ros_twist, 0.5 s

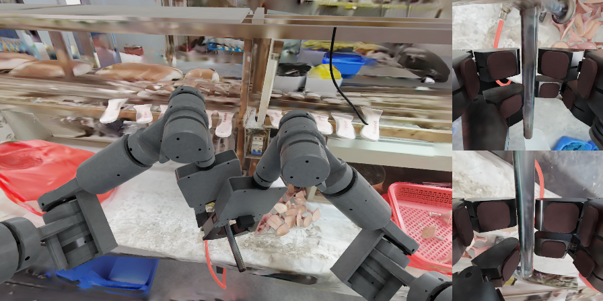R 435 5 78, 9 30 -95, -30 92 27, 0. L 483 5 99, 14 -14 -98, 28 -94 18, 5. Base. Camera 56 3 701, 80 0 -60, 0 -100 1

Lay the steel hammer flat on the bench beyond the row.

right_twist: {linear: {x: 0.000, y: 0.000, z: 0.000}, angular: {x: 0.00, y: 0.00, z: 0.00}}
right_gripper: {position: 0.000}
left_twist: {linear: {x: 0.002, y: -0.002, z: -0.015}, angular: {x: 0.00, y: 0.00, z: 0.00}}
left_gripper: {position: 0.000}
cmd_vel: {linear: {x: 0.000, y: 0.000}, angular: {z: 0.000}}
